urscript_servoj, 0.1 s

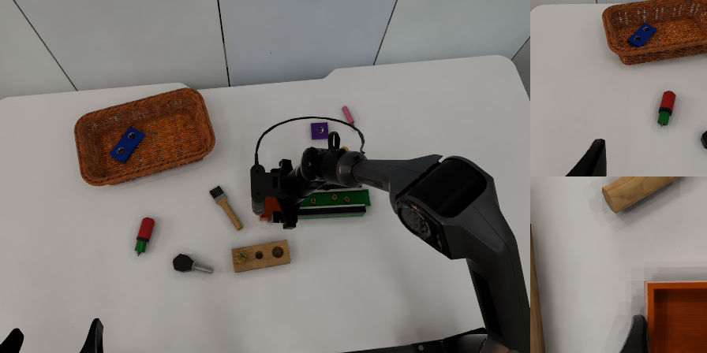R joints 25 139 -79 37 29 -86, 349 -21 18, 5 40 -92, 100 -10 1, 66. L joints -8 1 -23 0 60 -2, 124 307 279, 85 -5 -52, -3 -100 4, 100. Camera 76 34 846, 38 -6 -92, -14 -99 0
servoj([0.4279, 2.4264, -1.3785, 0.6501, 0.5054, -1.4978]) # right
rq_move(87) # right
servoj([-0.1384, 0.0259, -0.3941, -0.0024, 1.0404, -0.0290]) # left
rq_move(0) # left

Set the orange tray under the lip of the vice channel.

servoj([0.4161, 2.4241, -1.3586, 0.6582, 0.5001, -1.5264]) # right
rq_move(191) # right
